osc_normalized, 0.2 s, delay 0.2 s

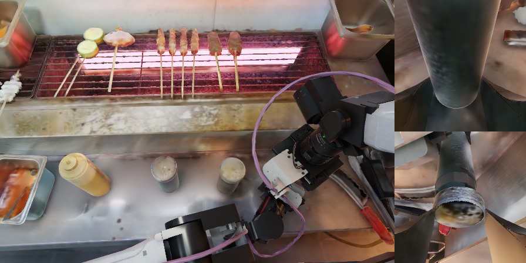R 261 -263 176, 4 0 -100, 84 54 3, 62. L 252 -260 26, 80 -59 1, -59 -80 1, 57. Camera 59 9 708, 46 -2 -89, -2 -100 1

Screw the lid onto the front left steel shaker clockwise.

[0.002, -0.013, -0.037, -0.021, 0.026, 0.001, -0.13, 0.000, 0.000, 0.000, 0.000, 0.000, 0.000, -0.01]
